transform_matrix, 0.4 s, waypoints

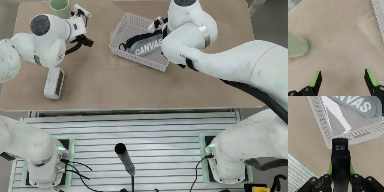R 349 -168 146, 1 -1 -100, 77 -63 1, 30. L 478 240 98, 45 -16 -88, -51 -86 -10, 82. Camera -182 -28 1085, 35 -1 -94, -2 -100 0
right matrix: 0.633 0.774 0.010 0.349 0.775 -0.632 -0.010 -0.168 -0.002 0.014 -1.000 0.146; gripper: 0.030
left matrix: 0.735 -0.507 0.450 0.478 -0.490 -0.856 -0.164 0.240 0.468 -0.100 -0.878 0.098; gripper: 0.082

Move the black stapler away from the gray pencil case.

right matrix: 0.366 0.931 0.007 0.275 0.931 -0.366 0.000 -0.077 0.003 0.007 -1.000 0.136; gripper: 0.000
